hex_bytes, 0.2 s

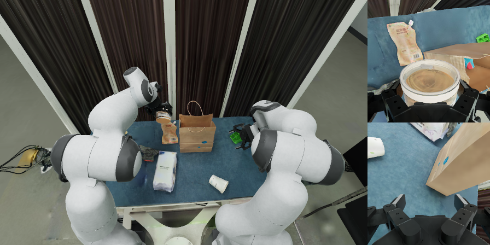R 302 924 618, -66 75 9, -36 -42 83, 85. L -100 812 704, 38 92 2, 91 -38 -15, 82. Camera 1090, 1 78 63, 100 -2 0

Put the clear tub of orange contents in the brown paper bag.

8008008008008008000187F3A277338D4709750829
